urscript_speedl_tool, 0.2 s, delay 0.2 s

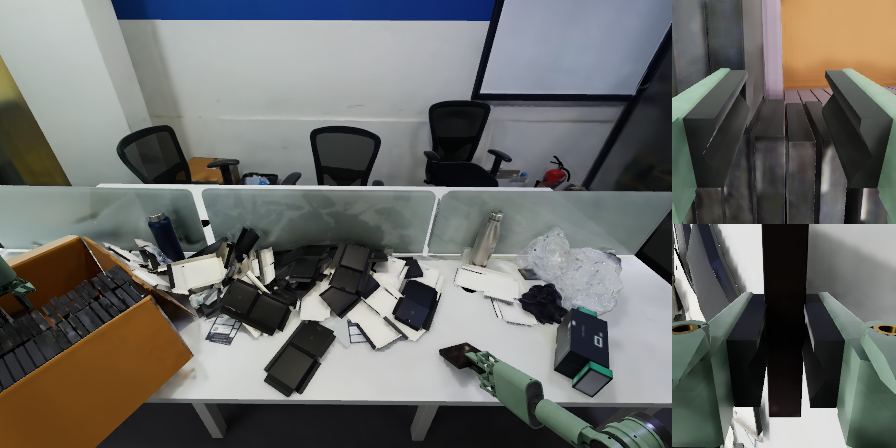R 374 760 427, -20 58 79, 15 82 -56, 14. L -812 604 474, -14 98 10, 56 0 83, 35. Base. Camera 821, 0 58 82, 100 0 0

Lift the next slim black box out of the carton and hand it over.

speedl(in_tool([0.000, 0.000, 0.000, 0.00, 0.00, 0.02]), a=5) # right
rq_move(219) # right
speedl(in_tool([-0.001, -0.001, 0.002, 0.00, 0.00, 0.00]), a=5) # left
rq_move(133) # left
set_base([0.000, 0.000, 0.00])
